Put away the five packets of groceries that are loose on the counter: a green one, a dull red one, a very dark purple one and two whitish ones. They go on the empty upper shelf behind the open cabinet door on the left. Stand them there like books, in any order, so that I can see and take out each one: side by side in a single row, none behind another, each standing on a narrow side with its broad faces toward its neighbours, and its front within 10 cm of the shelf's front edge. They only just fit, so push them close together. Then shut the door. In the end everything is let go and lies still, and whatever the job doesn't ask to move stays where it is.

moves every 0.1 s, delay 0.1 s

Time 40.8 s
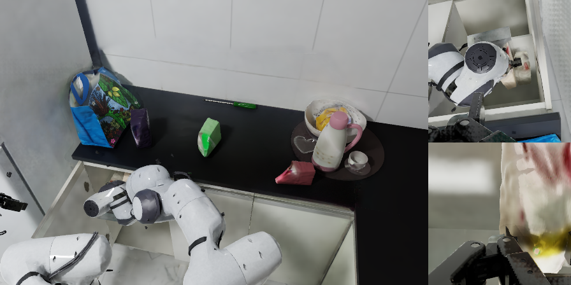C545 R393839509514563576401502516038e461726407 L346726408520588543409501541088e393677275

R493502503
R493503503
R493505502
R495505500
R497505498
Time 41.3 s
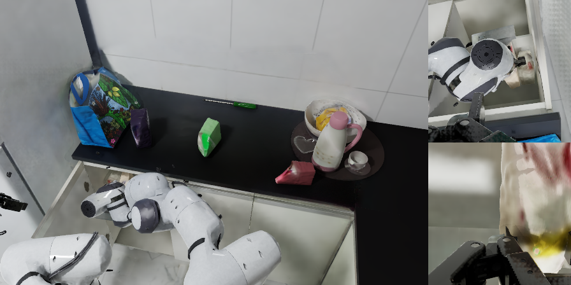C545 R390839510514562577401503516038e460733403 L346726408520588543409501541088e393677275

R499504497
R499504497
R499504497
R499504497
R499504497
R499504498
R499504498
R499504498
R499504498
R499504498
R500504498e498498499
R500504498499499501540
R499504498499499501540
R499503496499499500540
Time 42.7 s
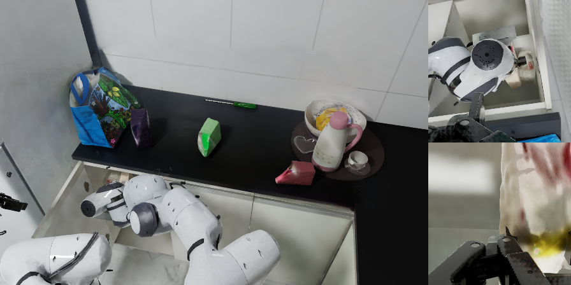C545 R389840510513563577401502515042e459733402 L346726408520588543409501541088e393677275

R500500496500500500540
R498490486501500500533
R497483475501500500524
R500485478501501499514
R502478473501502499505
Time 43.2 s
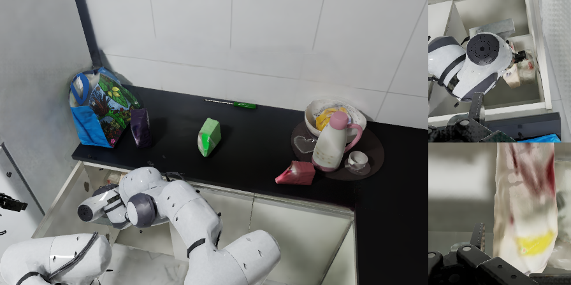C545 R387837502512563576401502515085e458722405 L346726408520588543409501541088e393677275

R502474464
R507455460501503500500
R514444470502506499500
R520447476501507499500
R520451475500507499500
